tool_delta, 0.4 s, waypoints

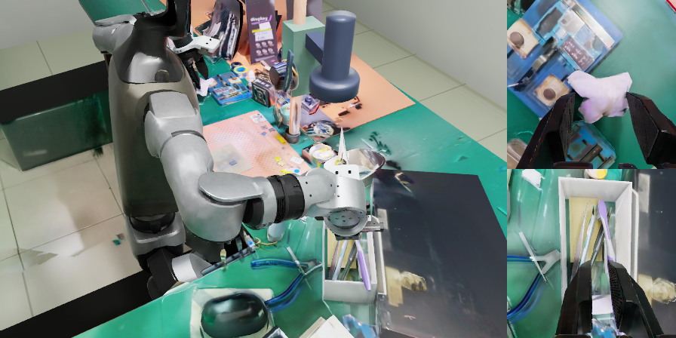R 147 629 538, 20 89 42, 98 -17 -11, 13. L -146 678 1110, 34 93 -11, -33 1 -94, 45. Camera 731, -1 67 74, 100 2 0

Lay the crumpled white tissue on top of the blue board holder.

R500500500500500500499 L514487509500499498495
